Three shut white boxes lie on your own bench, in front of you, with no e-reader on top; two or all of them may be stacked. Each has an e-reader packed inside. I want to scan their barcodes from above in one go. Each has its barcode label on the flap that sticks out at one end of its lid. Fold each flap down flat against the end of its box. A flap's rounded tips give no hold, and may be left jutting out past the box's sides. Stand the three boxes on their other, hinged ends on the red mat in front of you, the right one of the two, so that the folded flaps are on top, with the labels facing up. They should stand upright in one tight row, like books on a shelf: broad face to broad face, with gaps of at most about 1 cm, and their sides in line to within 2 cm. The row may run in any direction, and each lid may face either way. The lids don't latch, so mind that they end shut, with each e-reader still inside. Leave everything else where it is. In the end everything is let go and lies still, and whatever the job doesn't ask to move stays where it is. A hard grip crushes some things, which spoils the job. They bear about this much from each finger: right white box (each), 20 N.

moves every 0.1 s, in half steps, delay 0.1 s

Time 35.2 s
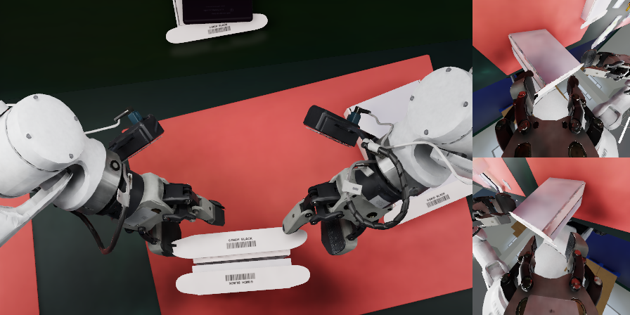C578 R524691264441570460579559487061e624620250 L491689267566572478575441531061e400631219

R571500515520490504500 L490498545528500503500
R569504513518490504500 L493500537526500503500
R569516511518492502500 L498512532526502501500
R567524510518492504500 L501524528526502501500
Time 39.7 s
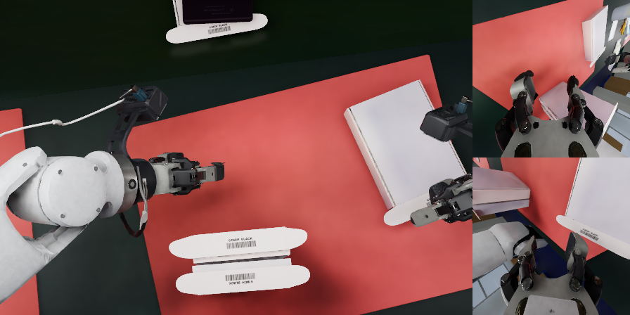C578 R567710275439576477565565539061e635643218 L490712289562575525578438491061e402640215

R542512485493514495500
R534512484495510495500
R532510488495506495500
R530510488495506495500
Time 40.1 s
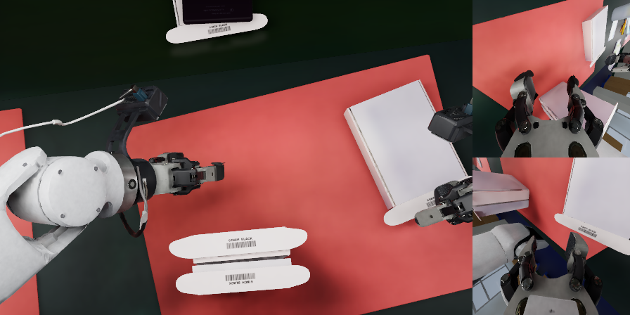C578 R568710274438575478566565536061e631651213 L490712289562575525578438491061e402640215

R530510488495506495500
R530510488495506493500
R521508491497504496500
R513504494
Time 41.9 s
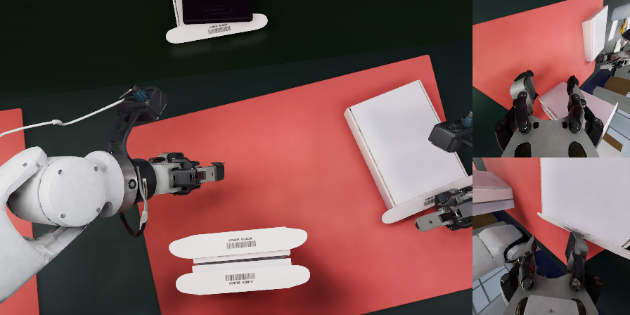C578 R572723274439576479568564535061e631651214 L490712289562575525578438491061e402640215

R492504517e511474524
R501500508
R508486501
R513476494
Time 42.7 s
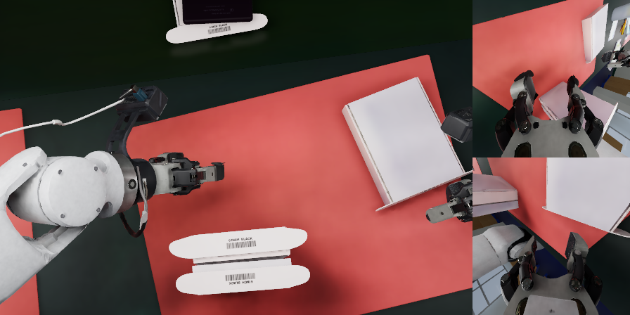C578 R576716277440578481570562535060e636641218 L490712289562575525578438491061e402641215

R518500567505502489500
R513502576505502489500e475510551
R510504578505502489500e473504557
R508500551505502491500
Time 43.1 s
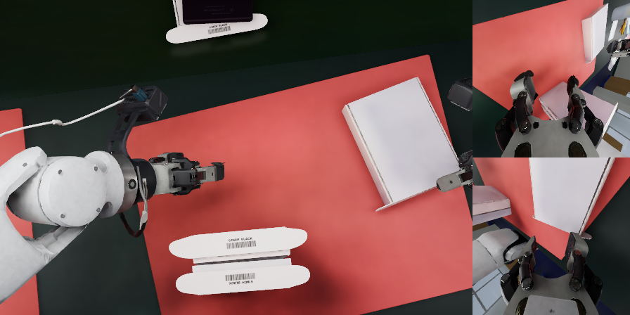C578 R580716290447583484575555537060e632643225 L490712289562575525578438491061e402641215

R502502553505500491500
R504510565506500487500
R497506556505502491500e476494545
R492518535505502491500e486488533
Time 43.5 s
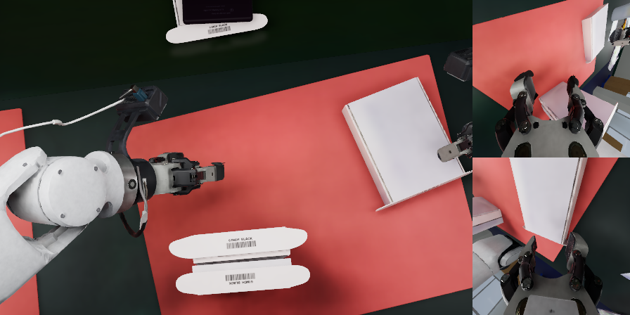C578 R582717301454588487580547538060e627644233 L490712289562575525578438491061e402641215

R493534527506500487500
R483544520505500489500
R478544515503500492500
R481528504
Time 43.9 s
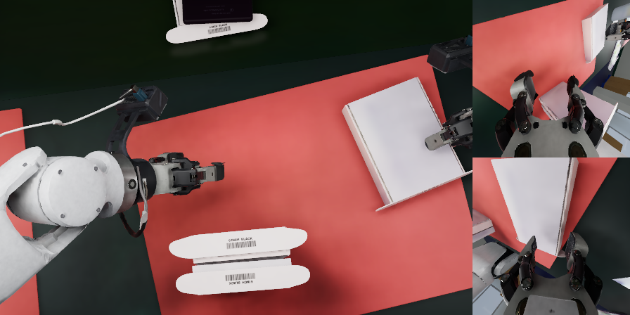C578 R580724306462592490583539539060e624644237 L490712289562575525578438491061e402641215

R480510500e501490508
R474502495502504500500e508484503
R473500491502506498500
R455500486500510500500
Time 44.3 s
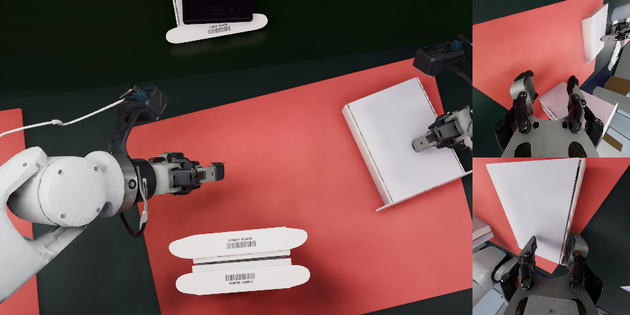C578 R576727305463593492585537537060e623644239 L490712289562575525578438491061e402641215

R442500483500514502500
R428500481500514502500
R420500480500516502500
R443500487500508504500
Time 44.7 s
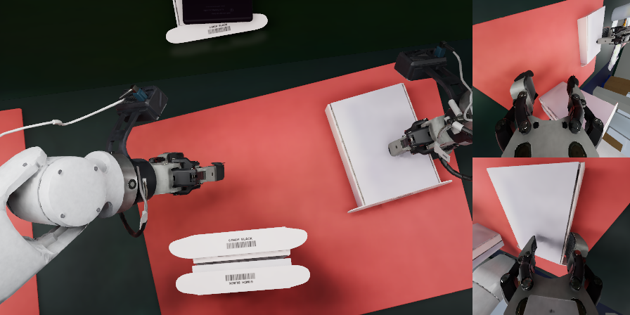C578 R566727303463593496589536527061e623645237 L490712289562575525578438491061e402641215

R443500489500508504500
R434500494500514500500
R435500490502508502500
R433500488501508504500
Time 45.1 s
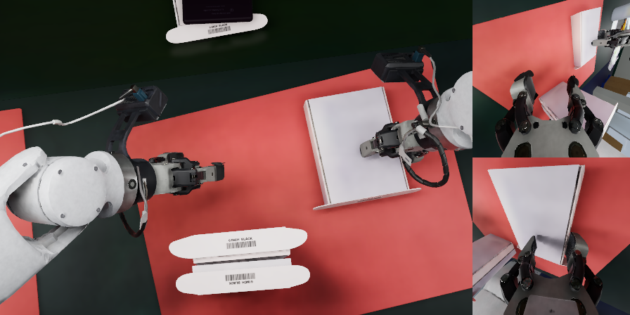C578 R556727301463593500591537519061e621648238 L490712289562575525578438491061e402641215

R432502494500514502500
R433500492500508504500
R500500500500500500500
R500500500500500500500
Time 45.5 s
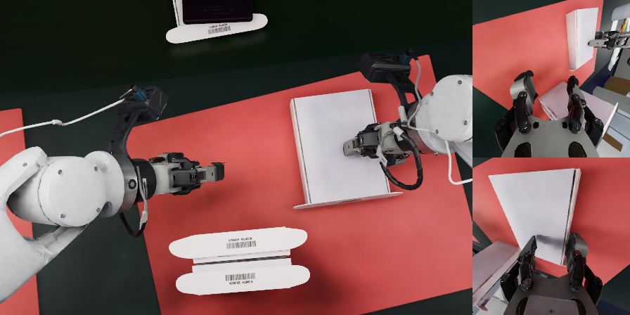C578 R551726302464593503593536512061e619650238 L490712289562575525578438491061e402641215

R504504500
hold
R504502500
hold
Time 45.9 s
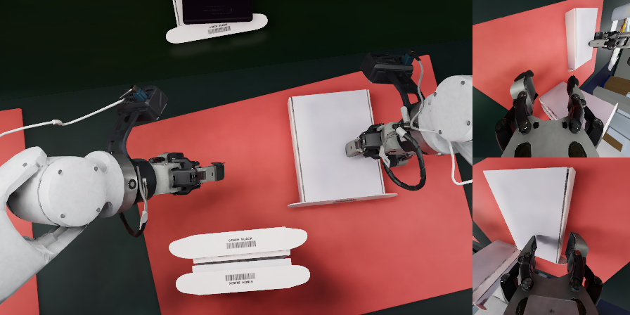C578 R552727301464593503593536512061e620650237 L490712289562575525578438491061e403641215

hold
R502498498501500504500 L516502502492500499500
R503498494503500506500 L534504504484500498500
R506496487505498509500 L555502511476500497500
R504494482506498513500 L566506516470498498500
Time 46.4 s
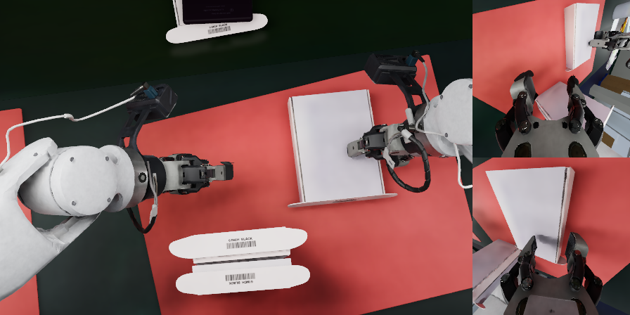C578 R552726301461592504591539513061e621649236 L495713289562576518578437497061e406642218

R506496485505498511500 L553504515478498499500
R506496481504498513500 L553506511482498498500
R505492476508496519500 L559512509478498499500
R509496479506498513500 L550508506484500498500
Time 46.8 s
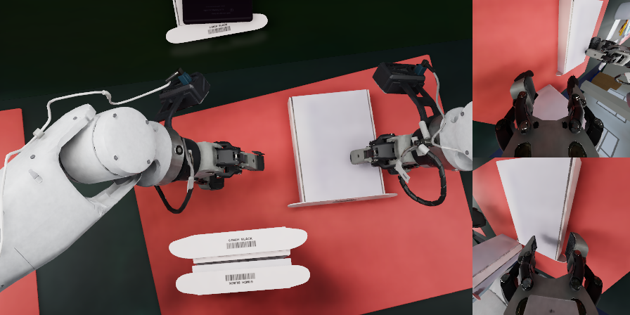C578 R553725298451587508587547516061e626648230 L507714291563577506577436508061e417644227

R511498477504498513500 L548512502490498499500e546516516
R505494476506494517500 L551520496490498501500
R510498481504496513500 L552514490490500499500
R506498485505498509500 L537514493494498499500
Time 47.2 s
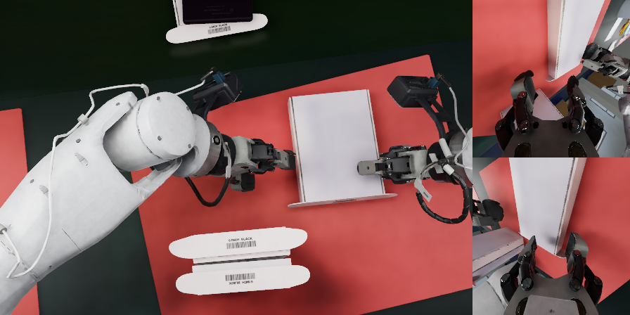C578 R554724294442581510581555521061e631645225 L517716291564577500576437514061e427647232

R504498486505498509500 L533516492494498499500
R504498486503498508500 L534516488
R505498491501498506500 L525514491496500501500
R503498492 L519512492
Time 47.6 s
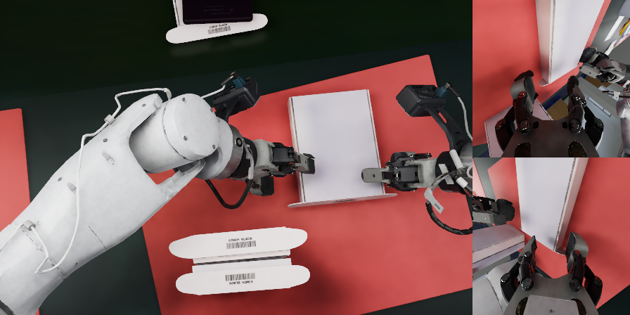C578 R555724292437577511577560524061e633644222 L524719290565576498576437516061e433648233

R500500496502500502500 L513508496
R500498496 L509506495498498500500
R501498494501498504500 L509508495
R500498496 L511506495
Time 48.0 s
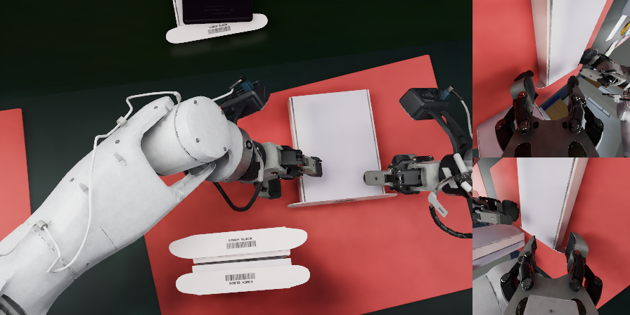C578 R555723291435575512576561525061e634643221 L527720289564577497576437517061e435649233

R502500496 L510506497498500500500
L511506495
R500498496502500502500 L511506495
L507506495
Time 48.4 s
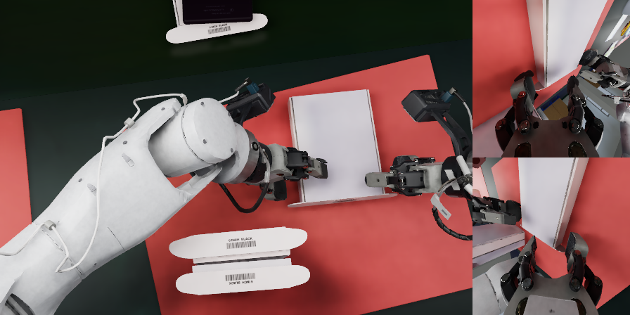C578 R555723291435575512575561525061e634643221 L529721289565576497575437518061e437650233

L500504498
hold
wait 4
R494504499 L504506499
R486506498 L510510497
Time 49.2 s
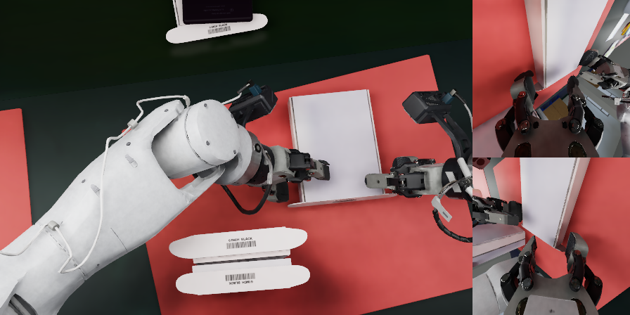C578 R555723290434574513574562526061e634642220 L529721288564576497576437518061e437650233

R480508498 L517510496
R478506497 L520508498
R478504497 L520504500
R478502497 L520502500
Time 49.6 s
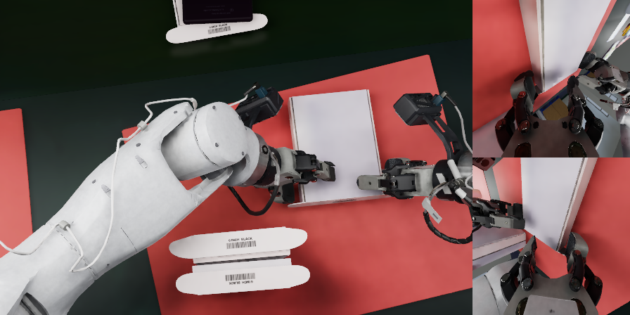C578 R552724290434574512574562525061e633644221 L532723288564576497576437518061e440650234

R486500498 L514502502
R486498498 L512498499
R486498496 L512494498
R486498496 L512494498
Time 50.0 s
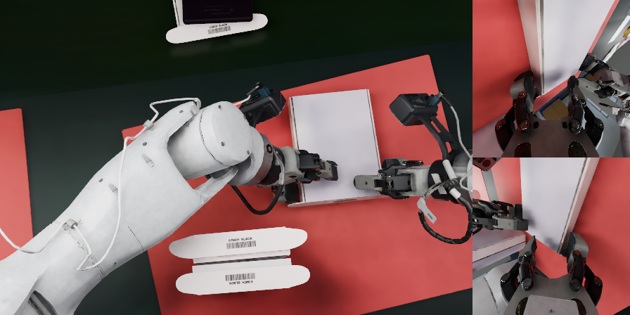C578 R552725290435575513575561525061e633644221 L533724289564577497576438519061e441650234

R486490496 L512486498
R486482498 L512478498
R488462499 L512458499
R488448501 L512442501
R490436501 L512428501
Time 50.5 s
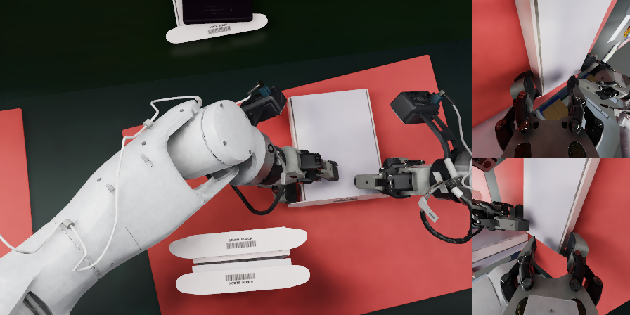C578 R551721290435575513575561525061e634643221 L533721288563578497577439519061e440650234

R490430499 L512422501
R490422499 L512414501
R490418499 L510410503
R488420499 L508410501
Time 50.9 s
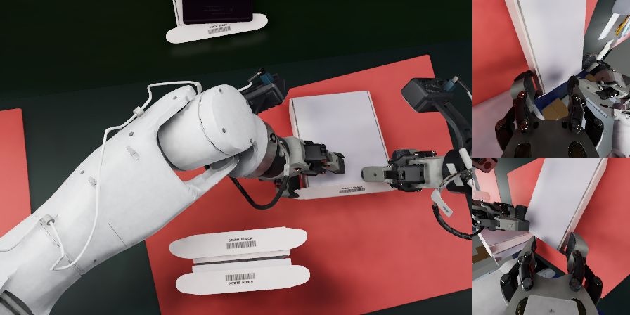C578 R551708290435575513575561524061e637637221 L533708288563578496577439519061e436646236

R488422499 L506412501e487486506
R470428494498496502500 L489420495e476486501
R455432492494496501500 L473426493
R433444488490498503500 L453444488
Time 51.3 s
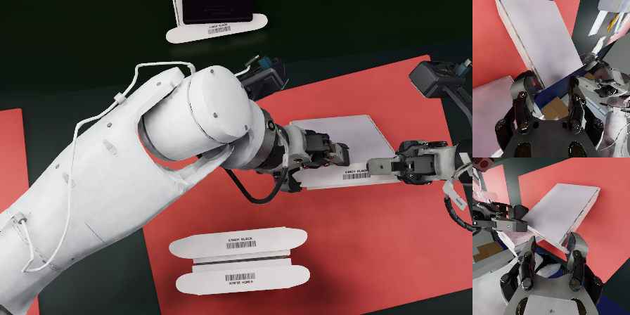C578 R549694290436576511576561523061e638633222 L530693288564577496576438519062e431643236

R425454487488498502500 L445454487
R439470486490496503500 L459468489
R439480488488498502500 L457478489
R427490485482498502500 L448484481
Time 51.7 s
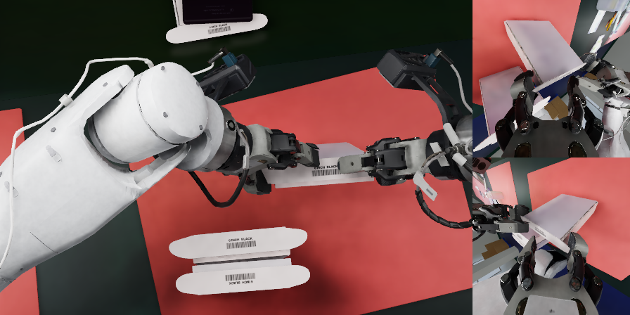C578 R538688288436577505576562517061e633639228 L520687286563577497576438519062e421640233

R437490486486496502500e457540535 L455488486
R439492486486498502500 L458490483500504498500
R434494484480500502500 L452490478
R428494477478498501500 L447492475
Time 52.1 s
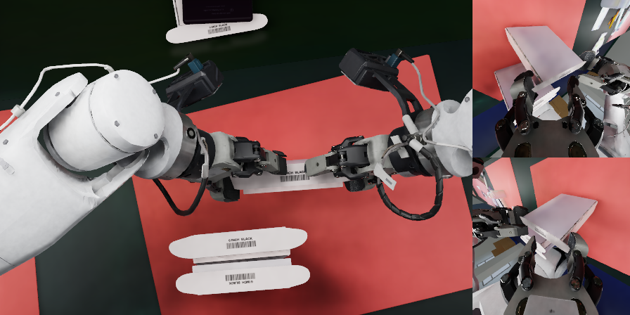C578 R527687285436577496577564509061e625645235 L509686283563577496577438518062e413639228

R438494476482498500500 L457492474
R458494483488498501500 L474492479
R466494484492498501500 L482492480
R468496482492498501500 L486490480
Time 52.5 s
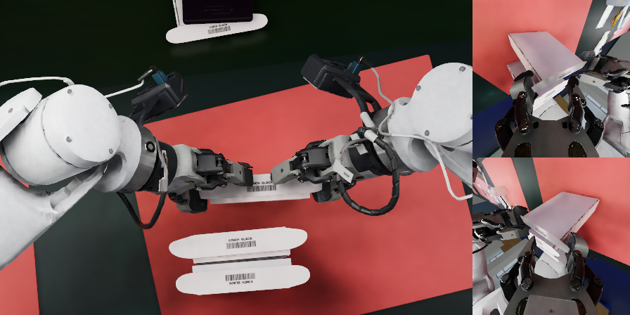C578 R518687281437577487577564502061e617649241 L499687279563578496577439518062e406637222

R468496482494498501500 L486492482e479486487
R474496485e490496513 L492492485e483486490
R478496485496498501500e495492511 L494492487
R485496488 L501490490
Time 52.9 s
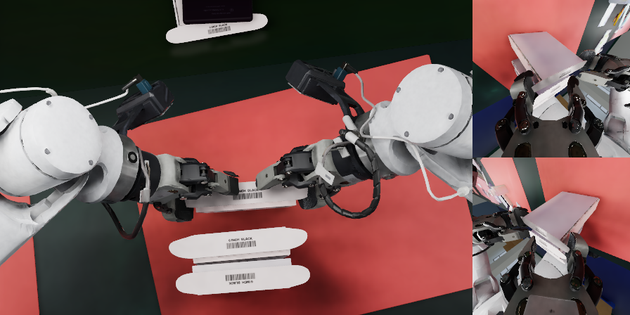C578 R514688279437576485577563499062e615650242 L495687277563578496577439519062e402635219

R487496490 L503492490
R485498490 L501494490
R483498488 L499494490
R482498486 L499494490500504496500
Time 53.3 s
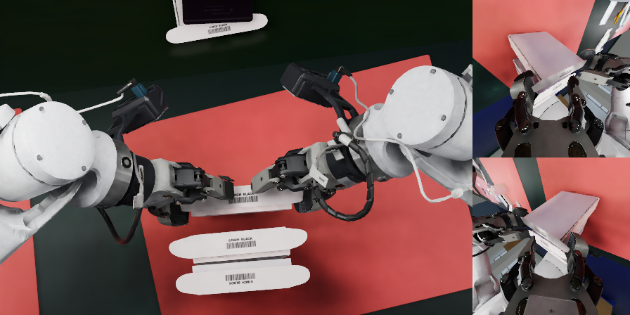C578 R512688278438576484578563499062e614649243 L494687275563578496577439518062e401634218

R484498486 L501494490
R487498490e499494506 L505494495
R491496491e501492506 L507492495
R495494493 L508492497
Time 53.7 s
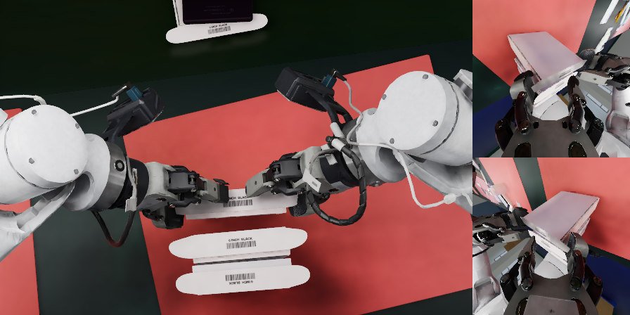C578 R511688277438576484578563498062e614649244 L492687274563577495577438518062e400634217

R495494495 L508492497
R493496495 L508492497
R493496495 L508492497
R493496495 L508492497
R493496495 L508492497
R493496495 L508492497
R493496495 L508492497
R493496495 L508492497
R493496495 L508492497
R493496495 L508492497
R493496491496496501500 L509492493496502498500
R491496489492496501500 L507492489492500497500
R490496485486496500500 L506494485488498497500
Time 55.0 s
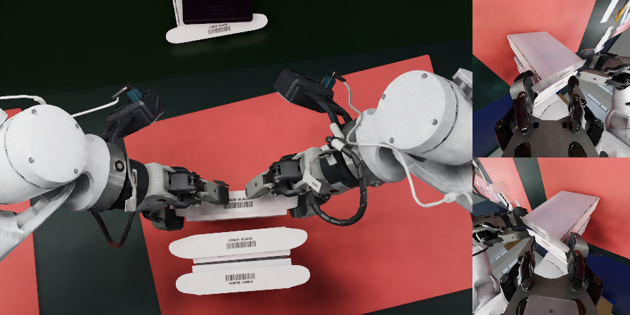C578 R511688276438576482578563498062e614649244 L492687274564577494576438519062e400634217

R488496480484496500500 L506496483487498494500
R488498482488496501500 L506496485489498495500
R488498484492496503500 L505496489492500497500
R489502489494496503500e499488512 L507498491
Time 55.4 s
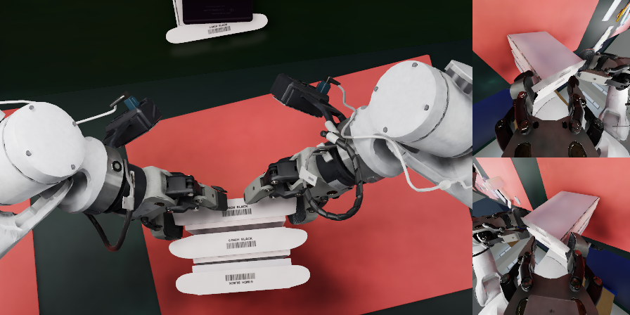C578 R510689274439575475578562493062e613648246 L492687271565576489575439526062e400634216

R491506491e501488510 L509504493
R493506493 L511504495
R493504493 L510502497
R493502493 L508500497
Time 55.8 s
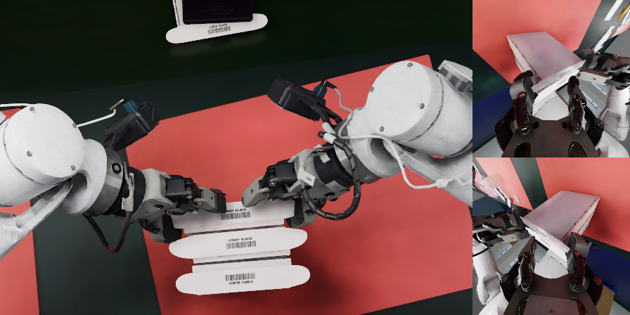C578 R510690273439574473578562493062e613647246 L492689270565575488575440527062e400635216

R493500493 L506500497
R499498494e505486505 L500498496e494488501
R503498494e509482505 L497498496e492486499
R507498495 L493498495
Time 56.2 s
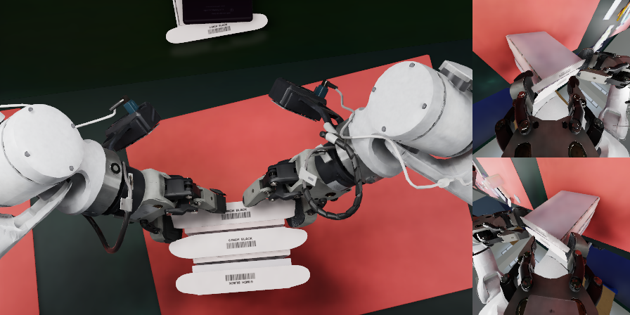C578 R510690273438574473578563493062e614646247 L492689270565575488575439527062e399634216

R508498499 L492498497
R510498501 L492496499
R510498501 L490496497
R510498501 L490496499
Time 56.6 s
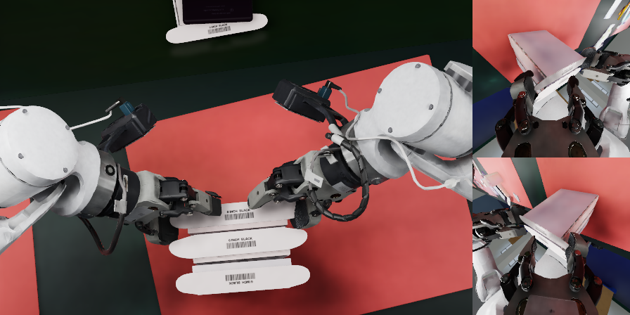C578 R512690273438574472578563493061e615644246 L490689270565575488575439526061e398633216

R504498500e505486505 L496496500
Re503488506
hold
hold
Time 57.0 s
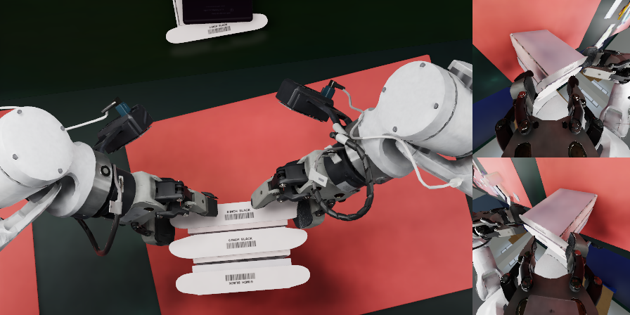C578 R513690273438573472578563493061e616643247 L489689269565575488575439526061e398632215

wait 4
R513492508 L483492504
R528486518 L469484510
R537480525 L458482517
R537480527 L460482517
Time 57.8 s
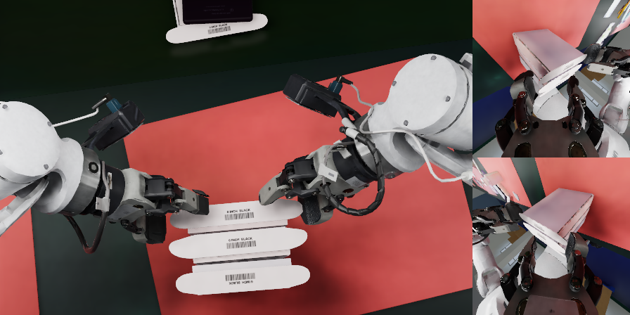C578 R516688274438574472578563494061e618641247 L486686270566574487575439526061e397631214

R531482524 L464486514
R526488519 L470488512
R518490514 L479492509
R515492512e510478503 L483494508
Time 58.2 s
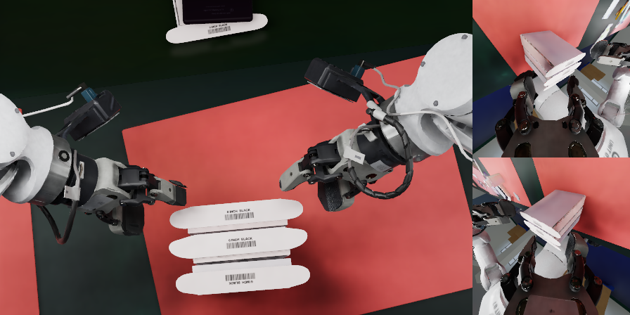C578 R521685278438574472578563494061e621638246 L479683272566574488575439526061e395628213

R513492510e509476505 L485496506
R515496512 L485496506
R511496509 L485496506
R511496507 L485496506
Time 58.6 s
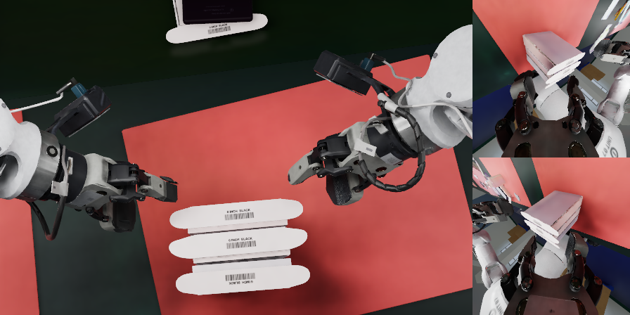C578 R524683280438574472578563494061e622634246 L477682273566574488575439526061e394627213

R511496507 L487496506
R511496507 L489498507
R505498505 L491500505
L496502503
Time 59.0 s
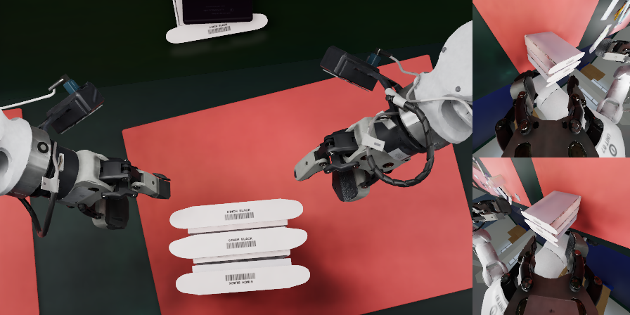C578 R525682281438574472578563494061e623634246 L475681274566574488575439526061e394626213

hold
hold
hold
hold
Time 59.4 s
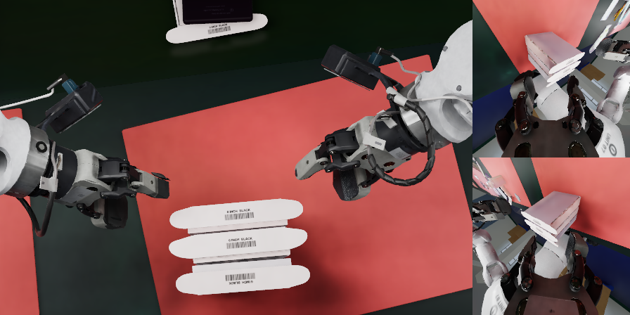C578 R526682281438574472578563493061e623634246 L475681274566575488575439526061e394626213

hold
hold
hold
hold
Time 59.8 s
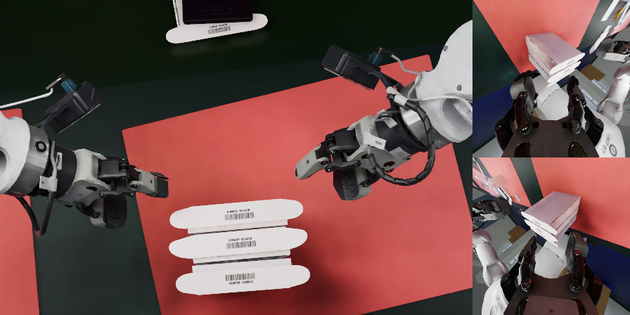C578 R526682281438574472578563493061e623634246 L475681274565575488575439526061e394626213

hold
hold
hold
hold
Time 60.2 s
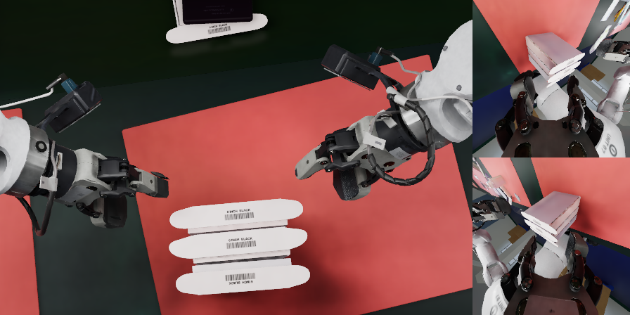C578 R526683281438574472578563493061e623634246 L475681274565575488575439526061e394626213

done
